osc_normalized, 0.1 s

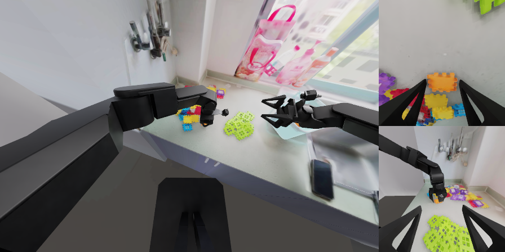R 507 -292 190, 34 93 -10, 94 -34 0, 82. L 560 -72 12, 0 -1 -100, -99 10 0, 66. Base. Camera 218 23 531, 51 0 -86, 1 -100 1

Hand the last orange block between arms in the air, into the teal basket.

[0.000, 0.000, 0.000, 0.000, 0.000, 0.000, -0.65, 0.000, 0.000, 0.000, -0.005, 0.001, -0.004, -0.11, 0.000, 0.000, 0.000]
